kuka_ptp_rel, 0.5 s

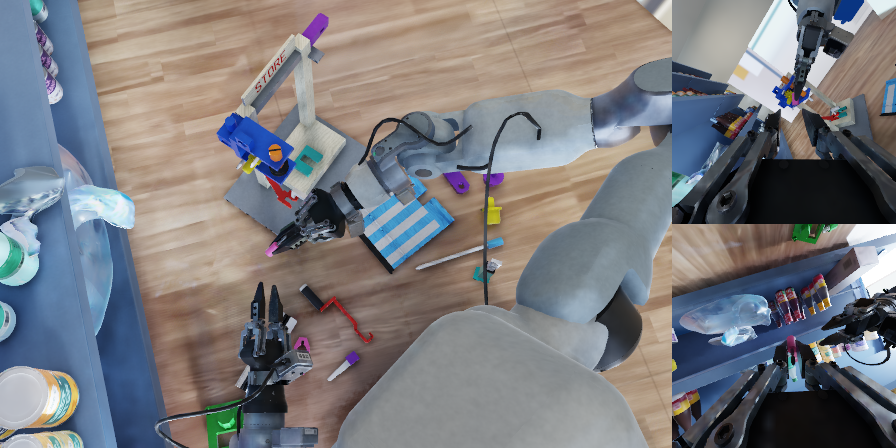R joints -31 16 -38 111 -114 -1 32, 365 -74 390, 25 91 -32, -88 36 31, 12. L joints 93 -51 -2 -121 42 -11 -10, 323 -13 400, 70 -71 -1, -43 -41 -80, 30. Camera 116 44 1433, 19 -20 -96, -72 -69 0

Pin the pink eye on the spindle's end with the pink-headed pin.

R: PTP_REL {A1 -0.30, A2 0.61, A3 0.27, A4 -0.78, A5 0.96, A6 -2.05, A7 1.36}
R: GRIP(0.0)
L: GRIP(29.1)
